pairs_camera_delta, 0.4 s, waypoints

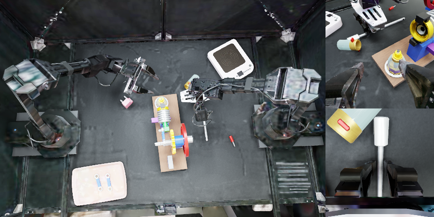R 168 -44 1073, 21 18 96, 97 -15 -18, 14. L -39 -96 989, 87 40 29, -37 92 -16, 54. Camera 1053, 0 -23 -97

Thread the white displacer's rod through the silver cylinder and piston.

R: position x=+0 y=-3 z=-13 rotation rx=+0.1 ry=-0.1 rz=+0.0 grip=-14 | L: position x=-4 y=+5 z=+2 rotation rx=-3.2 ry=-0.6 rz=+0.6 grip=+2
